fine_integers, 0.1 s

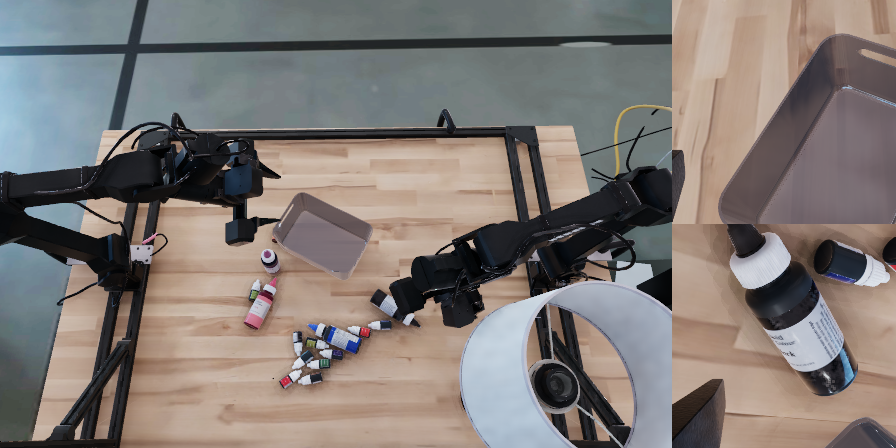R -72 -160 108, -5 41 -91, -38 84 40, 58. L 83 113 237, 16 -74 -65, -98 -3 -20, 80. Camera -320 -24 1027, 40 2 -91, 0 -100 -2
-7215,-16013,10816,-6002,29816,6525,5779,8274,11250,23651,17322,-18342,9881,7980

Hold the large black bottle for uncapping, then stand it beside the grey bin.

-7382,-15659,10300,-7426,29261,5558,5680,8862,10631,23497,17379,-18832,9752,7980
